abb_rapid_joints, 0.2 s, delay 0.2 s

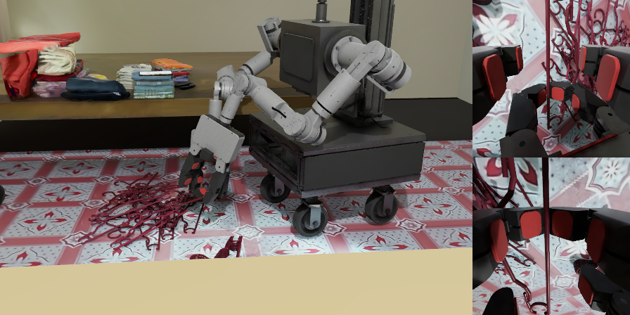R joints 155 -106 3 55 59 -77 34, 444 -33 124, 12 10 -99, -63 78 0, 2. L joints -125 -107 160 -82 -11 93 -112, 505 19 205, 34 -17 -92, 51 -79 33, 106. Camera 946 1678 964, -32 -88 -34, -94 34 0
T_ROB_R: MoveAbsJ [155.1,-106.0,3.1,55.3,59.5,-77.1,33.5], vmax, fine, tool0;
T_ROB_R: g_MoveTo 1.6;
T_ROB_L: MoveAbsJ [-124.5,-106.6,159.9,-81.6,-11.3,92.8,-112.2], vmax, fine, tool0;
T_ROB_L: g_MoveTo 106.0;

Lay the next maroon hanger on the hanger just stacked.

T_ROB_R: MoveAbsJ [155.8,-106.2,6.1,58.6,58.1,-81.3,35.6], vmax, fine, tool0;
T_ROB_R: g_MoveTo 0.0;
T_ROB_L: g_MoveTo 105.5;
